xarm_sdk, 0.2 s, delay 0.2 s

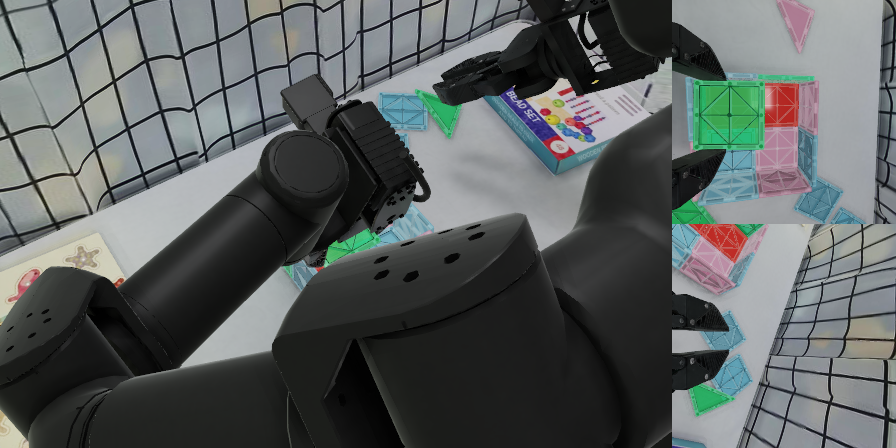R 493 -203 159, 70 32 -64, 42 -91 1, 21. L 395 28 99, 33 -11 -94, -4 -99 11, 74. Camera -108 381 872, 53 -36 -77, -56 -83 0
right.set_servo_cartesian([493.2, -202.9, 158.9, 179.4, -49.9, 25.1])
right.set_gripper_position(165)
left.set_servo_cartesian([395.4, 28.2, 98.8, 173.5, -19.2, -0.2])
left.set_gripper_position(584)

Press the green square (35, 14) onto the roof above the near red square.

right.set_servo_cartesian([493.2, -202.8, 158.8, 179.4, -49.8, 25.1])
right.set_gripper_position(170)
left.set_servo_cartesian([393.8, 29.9, 84.7, 173.5, -18.6, 0.5])
left.set_gripper_position(504)
